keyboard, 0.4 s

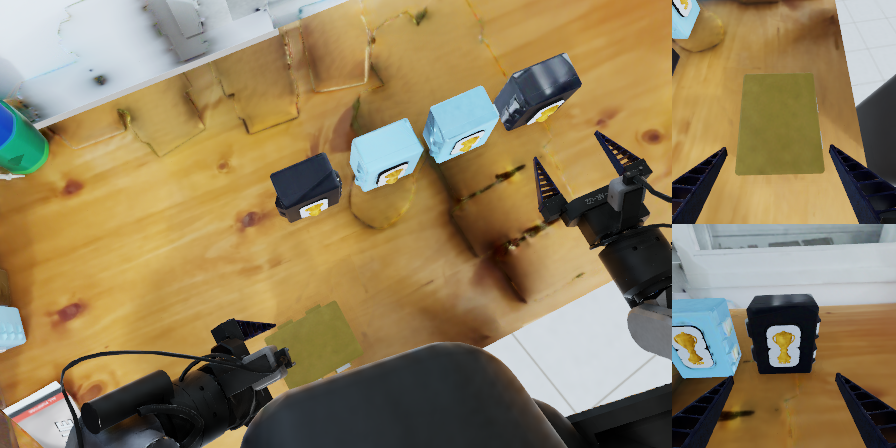R 351 940 287, -39 17 91, 92 0 39, 103. L -70 945 -25, 62 71 34, 47 0 -88, 103. Camera 1016, 0 98 18, 100 0 0

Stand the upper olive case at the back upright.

L> d31 f36 w17 x3
